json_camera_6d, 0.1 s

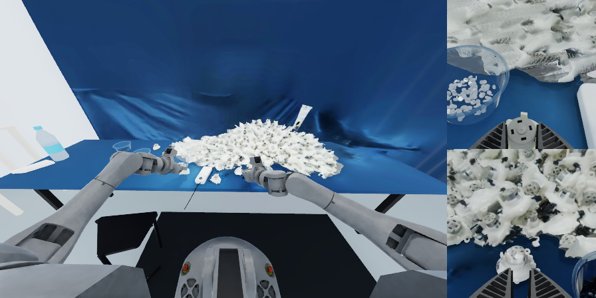R 134 137 787, -18 5 98, 98 -10 19, 16. L -261 126 820, 16 21 96, 98 11 -19, 28. Base. Camera 589, 0 -86 -51
{"right": {"position": [0.134, 0.137, 0.787], "rotation": [-0.109, -0.994, 0.029, 0.977, -0.102, 0.186], "gripper": 0.016}, "left": {"position": [-0.261, 0.126, 0.820], "rotation": [0.147, -0.971, 0.188, 0.976, 0.111, -0.189], "gripper": 0.028}, "base": [0.000, 0.000, 0.000]}

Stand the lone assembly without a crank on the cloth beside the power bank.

{"right": {"position": [0.136, 0.147, 0.797], "rotation": [-0.133, -0.991, 0.017, 0.965, -0.126, 0.229], "gripper": 0.028}, "left": {"position": [-0.261, 0.126, 0.820], "rotation": [0.147, -0.971, 0.188, 0.976, 0.111, -0.190], "gripper": 0.000}, "base": [0.000, 0.000, 0.000]}
